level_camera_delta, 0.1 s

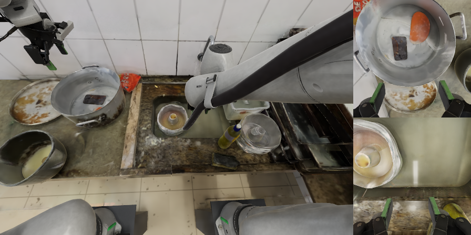R 141 596 397, -1 100 0, 100 1 5, 64. L -440 393 479, -1 100 0, -5 0 -100, 90. Camera 864, 4 86 52, 100 -5 0

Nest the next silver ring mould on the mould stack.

R470514511500500500500 L500500500500500500501
